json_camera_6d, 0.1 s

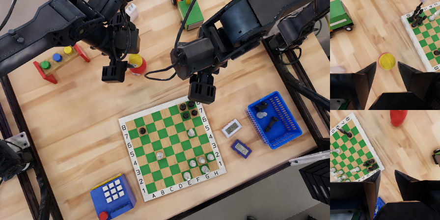R 87 -96 580, -18 19 97, 17 -96 22, 31. L -101 -155 627, 42 14 90, -7 99 -12, 50. Camera 704, 0 -11 -99
{"right": {"position": [0.087, -0.096, 0.580], "rotation": [-0.970, -0.198, -0.140, 0.166, -0.962, 0.217], "gripper": 0.031}, "left": {"position": [-0.101, -0.155, 0.627], "rotation": [0.904, 0.012, -0.427, -0.069, 0.991, -0.117], "gripper": 0.050}}

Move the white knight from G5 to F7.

{"right": {"position": [0.087, -0.066, 0.579], "rotation": [-0.954, -0.291, -0.079, 0.267, -0.937, 0.225], "gripper": 0.032}, "left": {"position": [-0.113, -0.157, 0.603], "rotation": [0.901, 0.016, -0.434, -0.073, 0.991, -0.115], "gripper": 0.049}}
